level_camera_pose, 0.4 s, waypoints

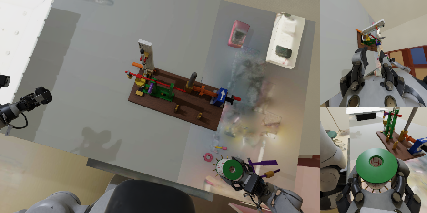R 267 894 -54, -82 18 55, 56 1 83, 85. L -395 728 203, 80 24 55, 44 -86 -26, 32. Camera 1031, 0 98 21, 100 0 0
R567723237418518555556501583085 L401682301580524555544414474032

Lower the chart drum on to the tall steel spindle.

R554700269421517559560500580045
